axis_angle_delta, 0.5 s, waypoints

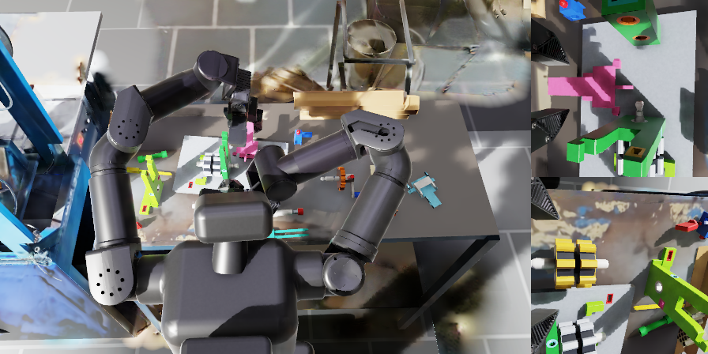R 304 58 92, 39 46 -80, 92 -11 38, 94. L 531 -23 163, 25 -3 -97, 11 99 0, 50. Camera -323 -65 1276, 52 -1 -85, -2 -100 0

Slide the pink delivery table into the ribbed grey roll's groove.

right rotation: 0.71 0.48 -0.51 0.1; gripper: 9.5
left position: 1.3 -0.4 -6.9; rotation: -0.23 -0.91 -0.34 0.3; gripper: 5.0
